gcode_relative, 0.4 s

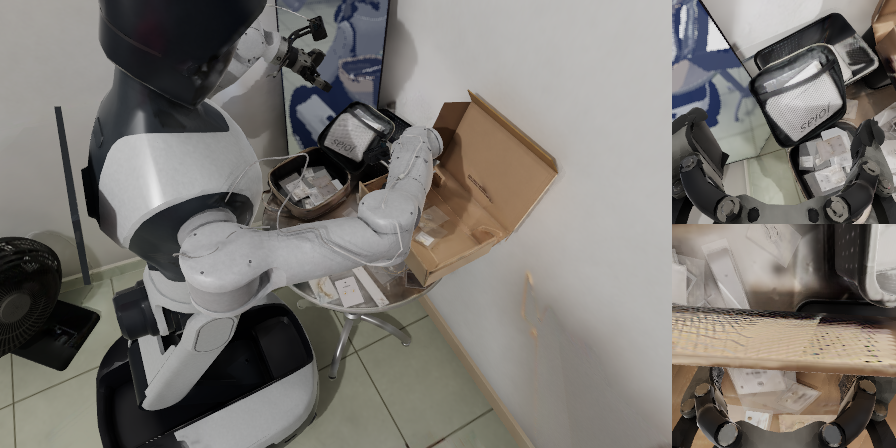R 503 14 114, -1 27 -96, 99 10 2, 116. L 456 348 320, 79 -21 -58, -26 -97 1, 120. Camera 13 -621 1032, 26 54 -80, 90 -44 0

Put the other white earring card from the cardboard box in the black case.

T1 G91 G1 X8.1 Y-2.2 Z3.6 A-0.2 B0.0 C0.2 S91.7
